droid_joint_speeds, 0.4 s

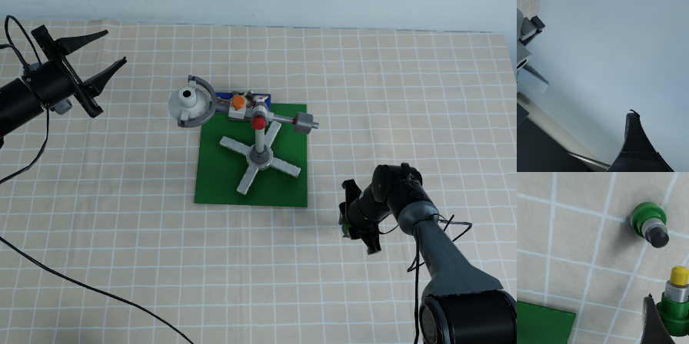R joints 9 99 -61 12 57 75, 292 -223 52, -5 17 -98, -96 -29 0, 23. L joints 9 95 -84 -90 55 -40, 472 195 365, 70 -71 -8, 54 45 70, 42. Camera 32 -47 927, 40 1 -92, 3 -100 0

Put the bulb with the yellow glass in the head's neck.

[0.03, -0.07, 0.04, 0.07, -0.11, 0.00, 1.00, 0.00, 0.00, 0.00, 0.00, 0.00, 0.00, 0.57]
